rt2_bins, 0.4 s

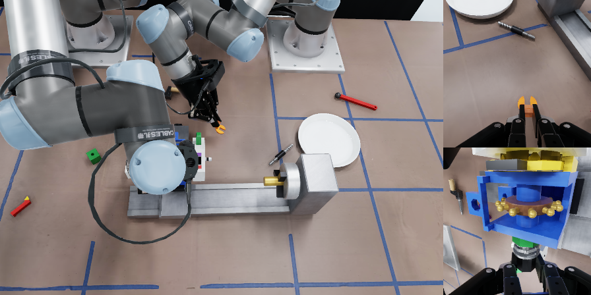R 535 -129 136, -47 -27 -84, 87 2 -49, 27. L 383 48 77, 28 47 -83, 92 -39 9, 12. Camera 869 17 792, -49 6 -87, 2 100 5

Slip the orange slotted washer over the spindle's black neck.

0 128 128 128 128 128 128 255 141 131 141 88 130 130 254
